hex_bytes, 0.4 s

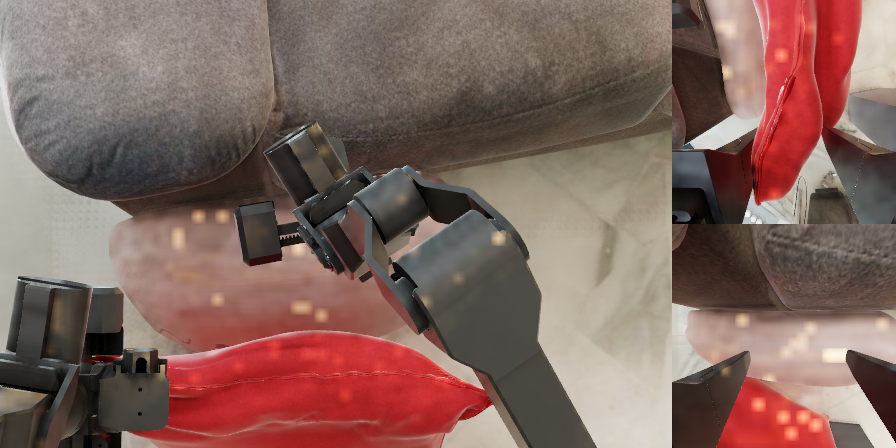R -22 1047 256, -19 94 30, 97 13 21, 86. L -214 933 66, 12 97 20, -1 20 -98, 50. Camera 991, 0 97 23, 100 0 0

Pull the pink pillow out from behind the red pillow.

7B773D8DB7D288B7ED00080080080080080080079C
